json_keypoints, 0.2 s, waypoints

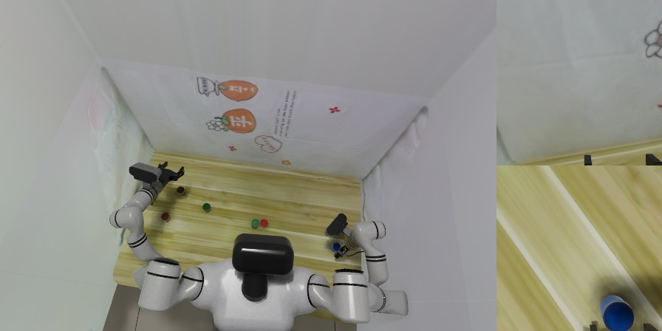R 186 -356 43, -1 0 -100, 77 -64 -1, 56. L 425 337 238, 80 -19 -57, -25 -97 -2, 64. Camera -45 16 1280, 43 2 -90, 6 -100 0
{"right": {"points": [186.8, -355.8, 163.4, 156.7, -331.4, 43.7, 214.7, -380.2, 43.1]}, "left": {"points": [329.2, 359.3, 306.4, 414.6, 295.8, 236.8, 435.3, 377.4, 238.7]}}

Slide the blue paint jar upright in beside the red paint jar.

{"right": {"points": [193.1, -346.1, 154.3, 166.1, -323.4, 34.4, 219.8, -368.6, 34.3]}}
